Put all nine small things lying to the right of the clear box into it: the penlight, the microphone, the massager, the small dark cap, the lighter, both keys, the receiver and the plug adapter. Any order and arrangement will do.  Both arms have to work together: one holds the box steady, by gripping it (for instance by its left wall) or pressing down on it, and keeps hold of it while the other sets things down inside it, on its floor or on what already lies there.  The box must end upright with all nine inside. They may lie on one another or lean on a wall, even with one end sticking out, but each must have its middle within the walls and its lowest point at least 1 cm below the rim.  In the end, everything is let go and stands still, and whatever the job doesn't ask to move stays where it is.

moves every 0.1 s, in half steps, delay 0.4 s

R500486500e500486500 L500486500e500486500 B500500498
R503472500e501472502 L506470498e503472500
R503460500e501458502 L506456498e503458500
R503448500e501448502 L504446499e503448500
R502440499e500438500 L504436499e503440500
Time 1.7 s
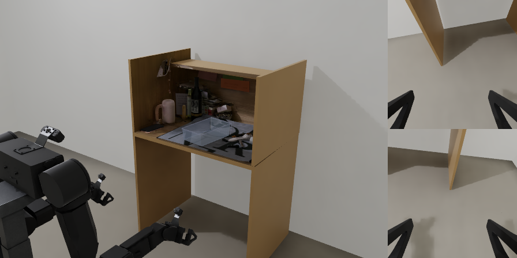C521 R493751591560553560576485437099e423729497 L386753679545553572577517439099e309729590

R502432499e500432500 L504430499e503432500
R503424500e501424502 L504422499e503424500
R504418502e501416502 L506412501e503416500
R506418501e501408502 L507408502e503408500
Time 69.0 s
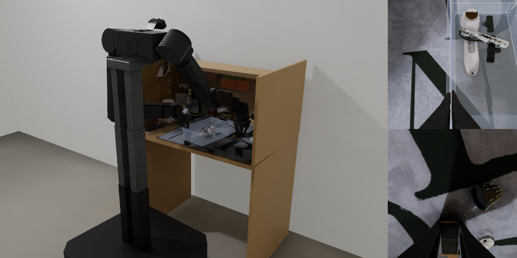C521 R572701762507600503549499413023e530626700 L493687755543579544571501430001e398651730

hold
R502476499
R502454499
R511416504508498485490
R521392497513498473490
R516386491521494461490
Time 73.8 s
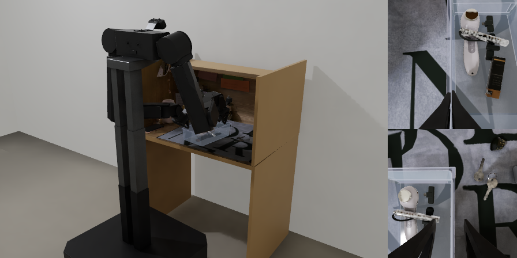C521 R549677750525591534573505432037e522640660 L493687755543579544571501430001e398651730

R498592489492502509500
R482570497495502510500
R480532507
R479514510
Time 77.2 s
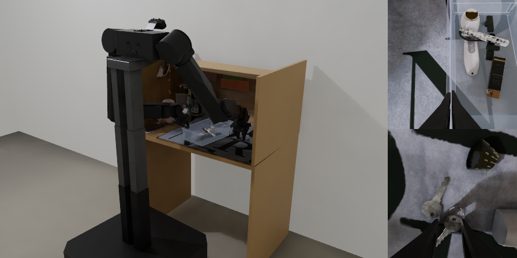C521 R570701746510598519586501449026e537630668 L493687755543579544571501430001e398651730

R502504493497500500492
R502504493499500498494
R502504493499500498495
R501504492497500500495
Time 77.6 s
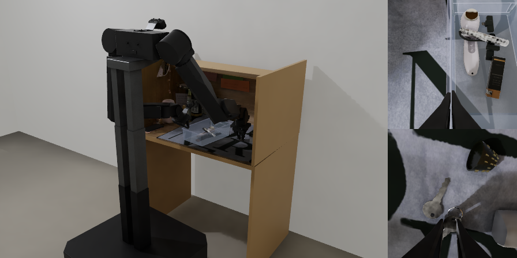C521 R570701746511598519586501449015e537630668 L493687755543579544571501430001e398651730

R501504492497500500495
R501504492
R499504493
R499504493
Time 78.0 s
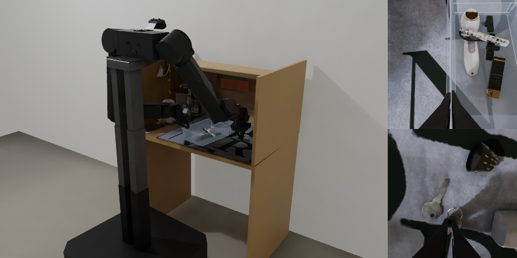C521 R570701747511598519586501449003e537630668 L493687755543579544571501430001e398651730

R499502493498500501506
R499504493
R501504492
R502502493
R502502493
R502502493
R500502494
R502502493
R500494494
R500486494
R502480496
R501476502
R502472506503500497538
R503466513506500498538
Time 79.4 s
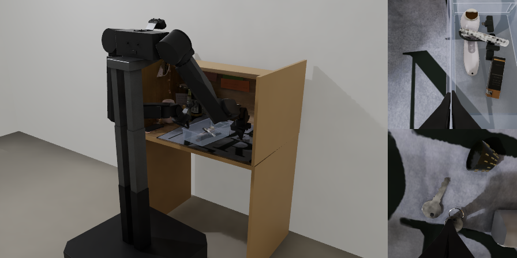C521 R570701746510598517586500449000e537630668 L493687755543579544571501430001e398651730

R503470519509498498527
R505476515506498498507
R503482510
R506482513
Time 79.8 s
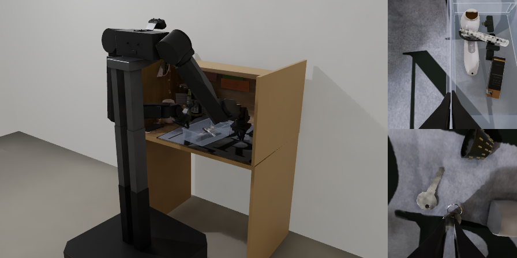C521 R569700743510598515586499448021e537629666 L493687755543579544571501430001e398651730

R506482513506500498500
R506482513
R503484510
R504488507
R504490505
R504494502
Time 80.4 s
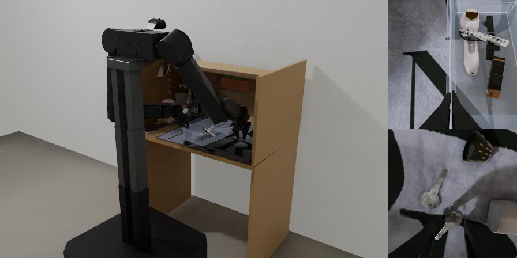C521 R569699744510598516586499449037e537629666 L493687755543579544571501430001e398651730

R503494503
R501496502
hold
hold
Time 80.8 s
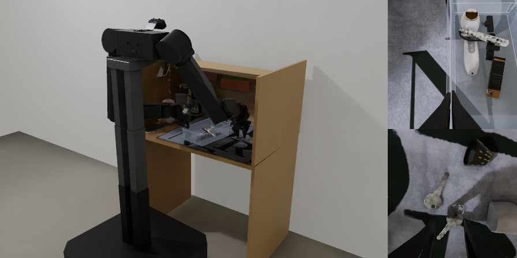C521 R569698745511598517586500449037e537629666 L493687755543579544571501430001e398651730

R502504499
R502508496
R502514493
R503516492
R502520487
R501520489
R499516490
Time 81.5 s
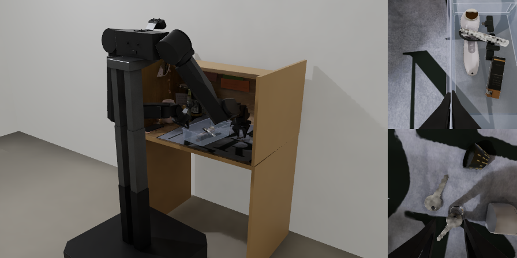C521 R570698745511598519586500449037e537629666 L493687755543579544571501430001e398651730

R498514491
R496512495
R496514495
R495512497
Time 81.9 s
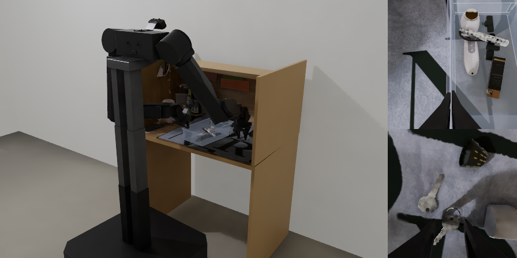C521 R571700744512598519586499449037e537629666 L493687755543579544571501430001e398651730

R493512498
R493510501
R493512501
R493512501
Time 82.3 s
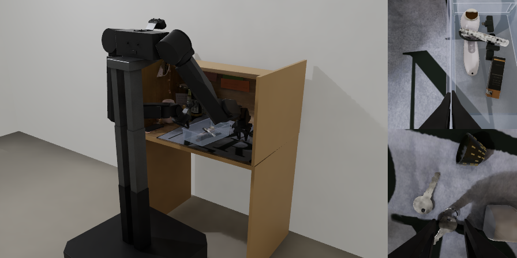C521 R572701743512598518586499449037e537629666 L493687755543579544571501430001e398651730

R500500500500500500500
hold
R497502503
R496502501
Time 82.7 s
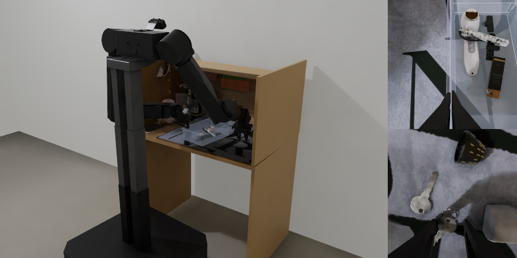C521 R572702743512598519586499449037e537629666 L493687755543579544571501430001e398651730

R496502501500498500495
R497502503500498500495
R497502500500500500492
R497502500498500501492
R496502501498500501492
R498502501500500500492
R500502500500500500495
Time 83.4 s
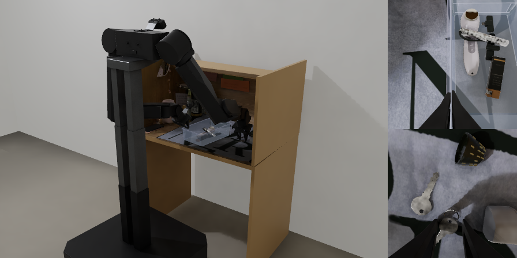C521 R572702743512597519586499449030e537629666 L493687755543579544571501430001e398651730

R499500498498500501495
R500500497498500501506
hold
hold
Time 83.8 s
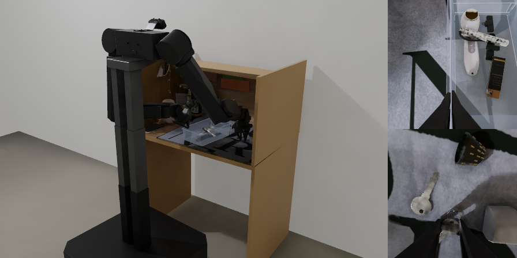C521 R572702743512597519586499449025e537629666 L493687755543579544571501430001e398651730

hold
R500480500
R500460500
R492422512506502498500
